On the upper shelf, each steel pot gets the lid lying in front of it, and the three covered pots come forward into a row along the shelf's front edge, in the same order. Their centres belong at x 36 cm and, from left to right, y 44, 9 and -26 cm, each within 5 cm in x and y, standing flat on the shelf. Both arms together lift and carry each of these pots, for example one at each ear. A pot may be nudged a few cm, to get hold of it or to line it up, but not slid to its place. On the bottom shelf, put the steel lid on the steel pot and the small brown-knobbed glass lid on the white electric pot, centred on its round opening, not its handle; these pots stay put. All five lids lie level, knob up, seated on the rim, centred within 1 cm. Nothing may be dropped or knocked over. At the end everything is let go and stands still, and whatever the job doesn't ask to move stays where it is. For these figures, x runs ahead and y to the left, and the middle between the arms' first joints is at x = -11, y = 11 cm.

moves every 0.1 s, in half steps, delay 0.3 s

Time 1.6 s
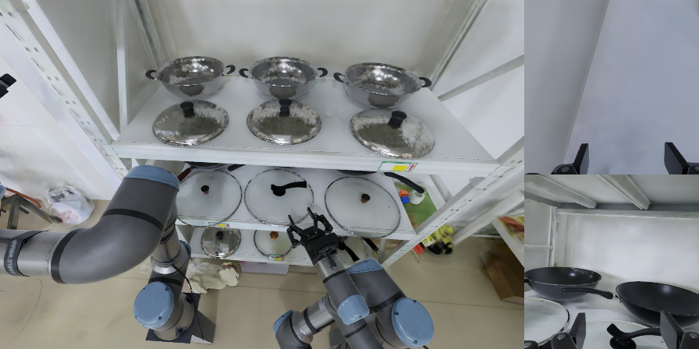C548 R524663353463499593592486537069 L332562392525481595592473471069

R388712467424470439500 L541418470462594502500
R403712449413478436500 L555436463447584513500
R410684422405486433500 L585458442434564526500
R416656402401492431500 L609476421425548539500
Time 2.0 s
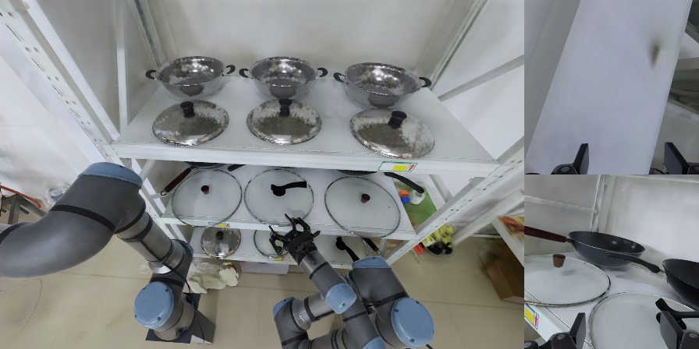C548 R506681353448521583580477556069 L336548389557475578572470438069

R422638383401496429500 L637500398416524550500
R427628370400498427500 L655520380413506561500
R452646374402500427500 L649534383419488560500
R474666382402500427500 L638544394427476559500
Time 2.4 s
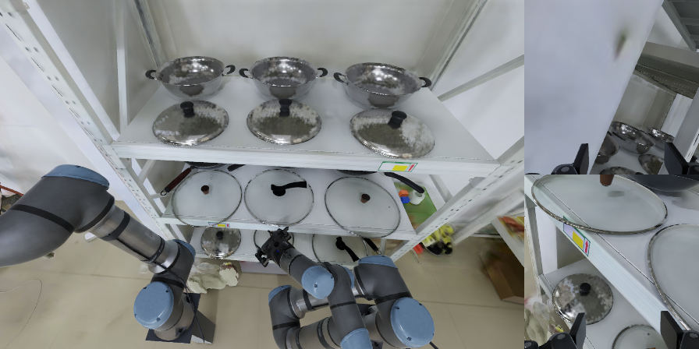C548 R494704345454562563568480570069 L345540382580498561555459427069

R494690402405502435500 L626554411437468554500
R506708421408506443500 L619560424445462552500
R492716459423508457500 L615570439451456549500
R473718493439512470500 L612576449455452549500
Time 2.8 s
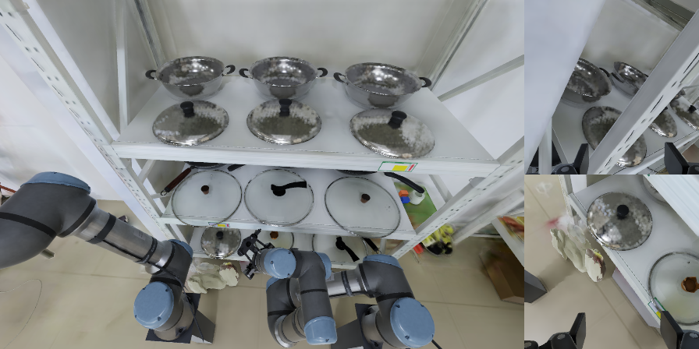C548 R487722330477592531563490577069 L363542369575537555566451443069

R443710536464512485500 L623588464457440552500
R422700566484512498500 L632600477461430558500
R403686596505510508500 L645614502472422561500
R390674613521508514500 L653626525484416564500
